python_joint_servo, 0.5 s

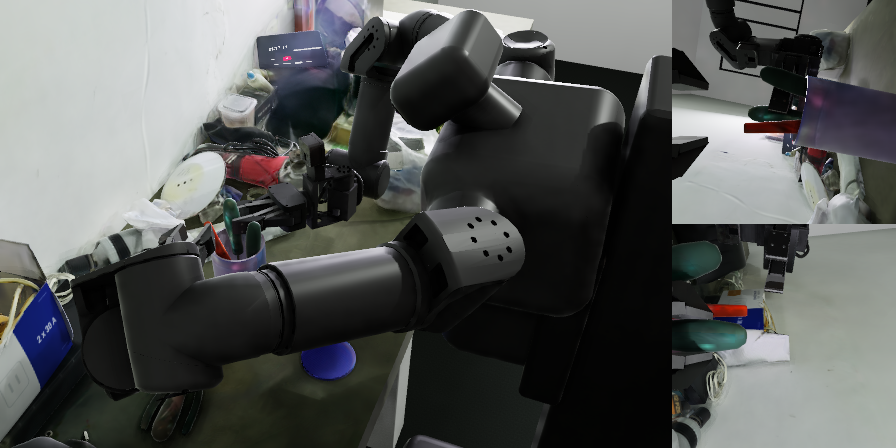R joints 94 -142 -29 -102 -58 -68 -35, 419 -46 182, 64 76 9, 77 -64 -10, 28. L joints -122 48 -162 -110 -81 40 40, 418 82 254, 10 -99 -11, 97 12 -19, 40. Camera -90 791 996, 28 -71 -65, -93 -36 0
right.servo_j([1.638, -2.470, -0.509, -1.776, -1.011, -1.186, -0.614])
right.gripper.move(0.028)
left.servo_j([-2.123, 0.843, -2.823, -1.911, -1.407, 0.701, 0.700])
left.gripper.move(0.040)

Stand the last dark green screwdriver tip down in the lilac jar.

right.servo_j([1.659, -2.477, -0.514, -1.755, -1.006, -1.192, -0.614])
right.gripper.move(0.000)
